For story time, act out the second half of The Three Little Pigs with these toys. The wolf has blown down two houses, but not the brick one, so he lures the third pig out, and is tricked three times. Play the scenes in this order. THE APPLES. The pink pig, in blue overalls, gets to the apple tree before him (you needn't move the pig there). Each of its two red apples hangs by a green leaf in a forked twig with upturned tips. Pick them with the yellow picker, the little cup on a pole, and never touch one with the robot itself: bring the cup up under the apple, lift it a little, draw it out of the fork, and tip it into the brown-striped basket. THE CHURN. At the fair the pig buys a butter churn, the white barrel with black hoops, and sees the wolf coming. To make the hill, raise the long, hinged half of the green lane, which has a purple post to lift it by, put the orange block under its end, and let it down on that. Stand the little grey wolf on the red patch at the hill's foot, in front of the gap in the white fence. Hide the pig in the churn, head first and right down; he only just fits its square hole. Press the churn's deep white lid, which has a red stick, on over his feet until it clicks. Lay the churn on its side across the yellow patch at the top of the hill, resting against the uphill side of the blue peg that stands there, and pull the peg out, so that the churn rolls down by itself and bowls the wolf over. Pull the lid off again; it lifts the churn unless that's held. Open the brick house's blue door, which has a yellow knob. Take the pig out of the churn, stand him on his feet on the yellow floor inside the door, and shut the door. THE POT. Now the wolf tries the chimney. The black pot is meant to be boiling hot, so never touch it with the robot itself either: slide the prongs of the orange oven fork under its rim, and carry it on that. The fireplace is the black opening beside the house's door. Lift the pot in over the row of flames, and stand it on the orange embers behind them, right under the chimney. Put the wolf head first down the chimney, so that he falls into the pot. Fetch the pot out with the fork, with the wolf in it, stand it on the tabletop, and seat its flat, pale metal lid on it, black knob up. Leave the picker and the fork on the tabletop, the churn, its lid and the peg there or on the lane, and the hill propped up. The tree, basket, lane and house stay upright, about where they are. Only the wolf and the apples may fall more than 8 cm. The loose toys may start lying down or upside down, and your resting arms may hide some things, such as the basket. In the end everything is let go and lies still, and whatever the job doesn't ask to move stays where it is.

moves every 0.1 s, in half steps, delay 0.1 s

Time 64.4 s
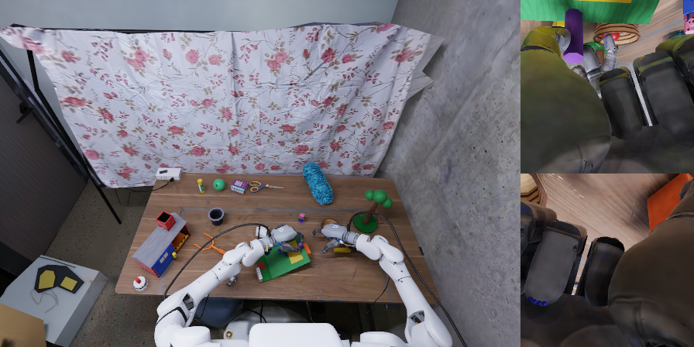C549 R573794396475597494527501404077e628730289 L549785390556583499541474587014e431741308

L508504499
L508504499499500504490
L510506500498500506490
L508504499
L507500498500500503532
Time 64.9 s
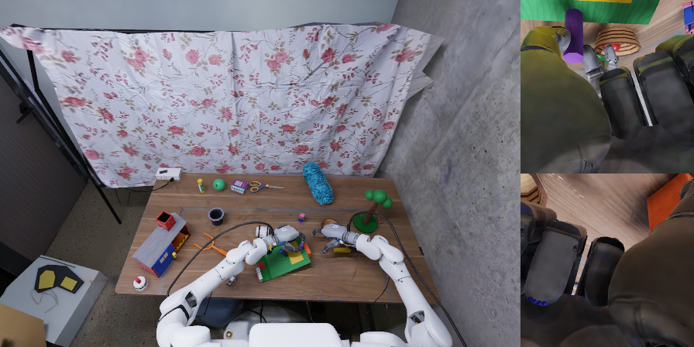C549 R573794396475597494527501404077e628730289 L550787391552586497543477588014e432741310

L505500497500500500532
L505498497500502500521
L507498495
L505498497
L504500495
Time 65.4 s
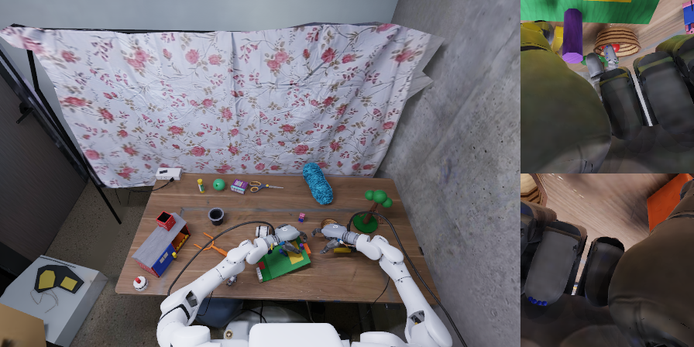C549 R573794396475597494527501404077e628730289 L550787391551586497543478588039e432741310

hold
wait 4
R500478503 L484466498500498497500
R500458503 L468430495500496497500
R502468504 L446440491499486494507
R503490502 L438466479499480489507
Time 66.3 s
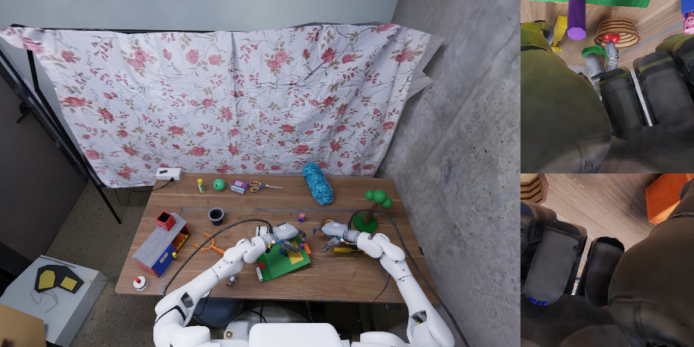C549 R573788397475597494527501404077e629729289 L545777390553585499539477589042e426740305

R501504498 L433490465496480489500
L433500462495478491500
L432504464493476492500
L433510462492478491500
L433512462492478491500
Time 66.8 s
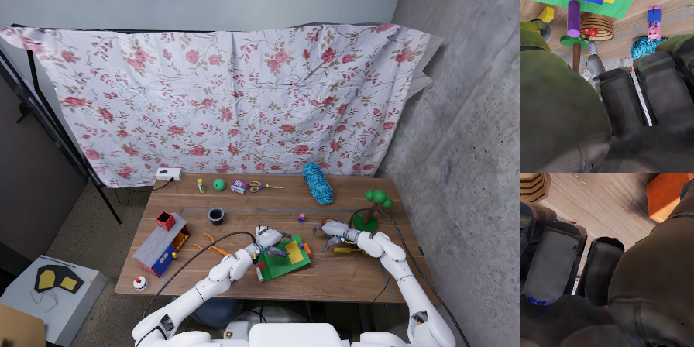C549 R573788396475597494527501404077e629728289 L529776382561579506519478596045e414739288

L432518464491476495500
L436518465491476495500
L437516463489476494500
L434520464489476494500
L442518467490478497500
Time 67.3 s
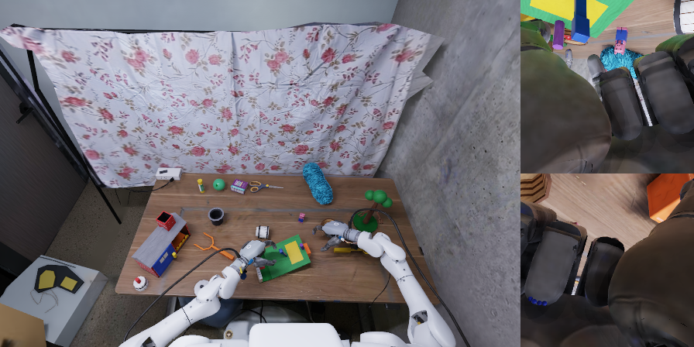C549 R573788397475597494527501404077e629728289 L515779375563576513498485599045e406735274

L442520467490476497500
L439518465489474494500
L451520469490480497500
L450522470490478497500
L441520469489472494500
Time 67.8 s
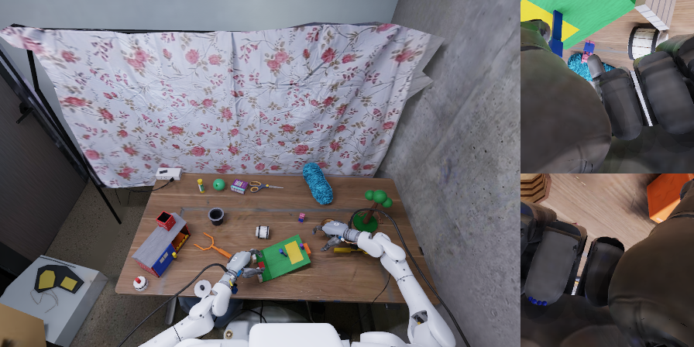C549 R573788396475597494527501404077e629728289 L500783368564574520475495597045e402730260

L455520473490478497500
L455520473490478497500
L445518472489472494500
L457518474491480495500
L457520474491480498500
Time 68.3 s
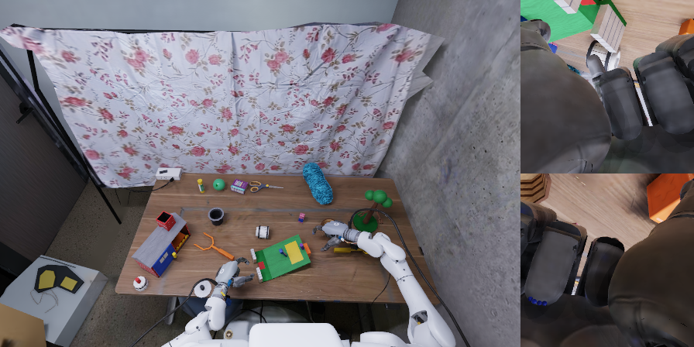C549 R573788396475597494527501404077e629728289 L488788361562574526455506589045e402728250

L445522472490472497500
L459520475490478497500
L457522477490480500500
L447524476490478503500
L447530471490478503500
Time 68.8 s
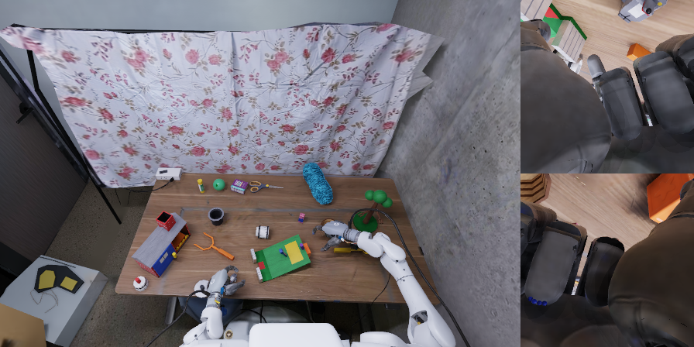C549 R573788396475597494527501404077e629728289 L477793356557575532440512579045e405727242

L456526475492482501500
L465522480493486502500
L470518486495488503500
L476516489495490503500
L479512491496494502500
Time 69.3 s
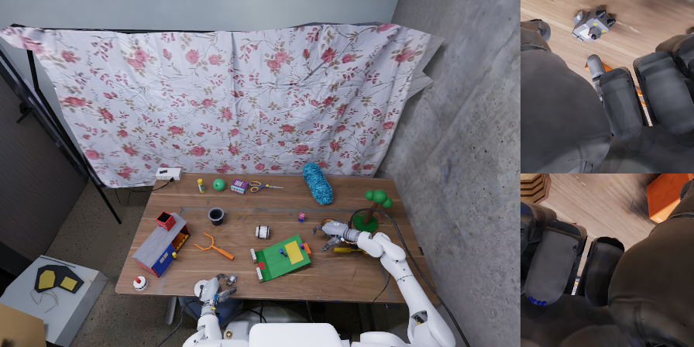C549 R573788396475597494527501404077e629728289 L468799351552578534429516569045e407727235

L483508492499496502500
L485508493498494503500
L485508493498494503500
L488506496
L488506496499496502500
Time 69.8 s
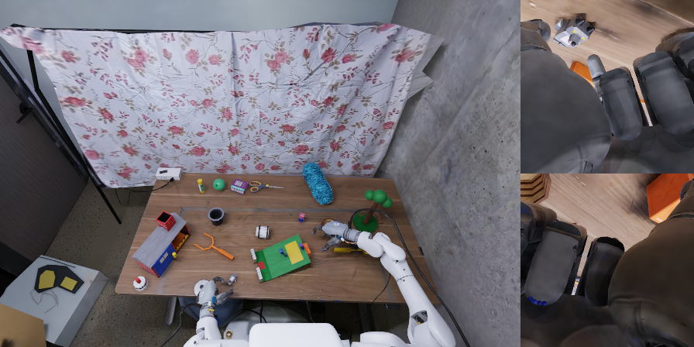C549 R573788396475597494527501404077e629728289 L464801349549580535426517565045e408727233

L488506496
L496502499
hold
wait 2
L500510520498500499500
L501520541497498495500
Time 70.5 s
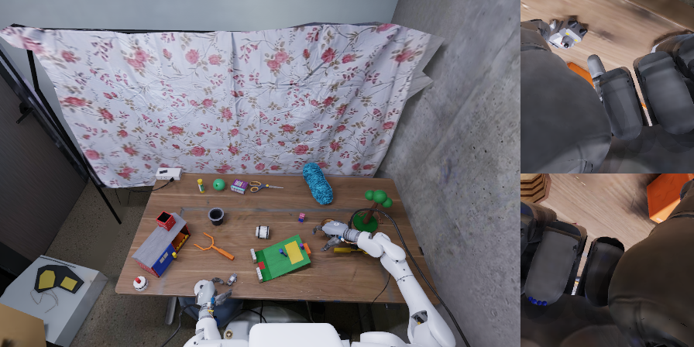C549 R573788396475597494527501404077e629728289 L463803349548580534425518564045e409729234

L503522541
L508520529
L513524516
L516524512
L511514509500502500460
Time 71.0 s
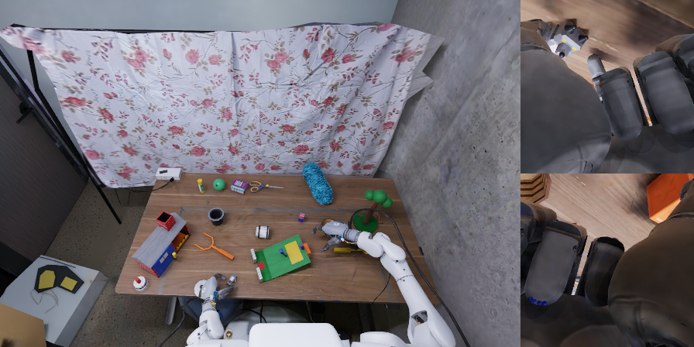C549 R573788396475597494527501404077e629728289 L465808356549580534425519563045e412734238

L505504504500502500460
L500504497500500500484
L498504499500500500484
L498504499500500500484
L500486497
